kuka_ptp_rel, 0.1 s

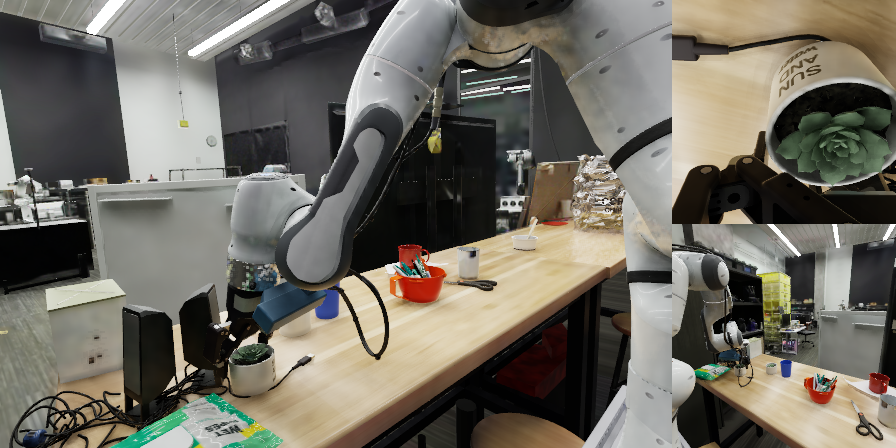R joints 20 21 10 -126 -27 163 37, 527 315 34, 25 7 -97, -25 97 0, 88. Camera -23 545 351, 76 -64 -13, -65 -76 -5

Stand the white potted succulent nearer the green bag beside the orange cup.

PTP_REL {A1 0.10, A2 -0.29, A3 -0.10, A4 -0.48, A5 -0.13, A6 0.20, A7 0.19}
